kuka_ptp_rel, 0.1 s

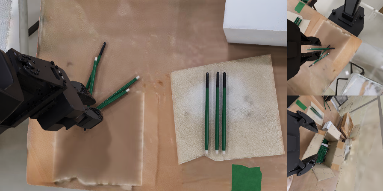R joints 4 -8 -47 -129 33 48 93, 372 -446 242, 74 30 -60, 38 -93 -1, 92. L joints -101 14 -141 -94 -59 -37 -16, 351 96 30, -2 -1 -100, 83 55 -2, 18. Camera 297 -207 698, 11 30 -95, 3 -95 -30

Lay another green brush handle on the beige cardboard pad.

L: PTP_REL {A1 1.11, A2 1.08, A3 1.24, A4 0.17, A5 -1.18, A6 -0.56, A7 -0.26}
L: GRIP(11.7)
